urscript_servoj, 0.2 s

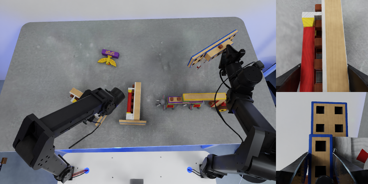R joints -16 87 46 43 -21 90, 463 -381 252, 100 7 0, 0 0 -100, 31. L joints -37 99 64 -60 -41 -101, 287 213 71, 34 55 -76, 86 -52 1, 61. Camera 5 -8 847, 41 0 -91, -1 -100 0
servoj([-0.2869, 1.5132, 0.8094, 0.7465, -0.3704, 1.5762]) # right
rq_move(165) # right
servoj([-0.6508, 1.7345, 1.1158, -1.0428, -0.7082, -1.7574]) # left
rq_move(79) # left

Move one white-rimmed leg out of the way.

rq_move(255) # right
servoj([-0.6496, 1.7542, 1.1009, -1.0101, -0.7013, -1.7549]) # left
rq_move(198) # left
